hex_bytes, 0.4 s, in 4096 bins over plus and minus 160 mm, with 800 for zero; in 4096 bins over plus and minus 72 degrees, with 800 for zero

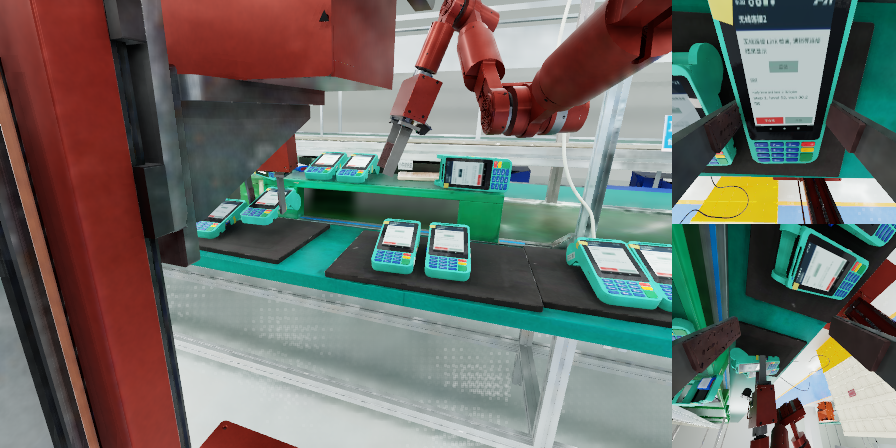R 102 102 726, -35 94 0, 0 0 -100, 93. L -162 212 817, 6 99 16, 94 0 -35, 73. Camera 284, 0 30 95, 100 0 0

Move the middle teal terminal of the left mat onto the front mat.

80080080080080080001280CD316C476C804B526A0
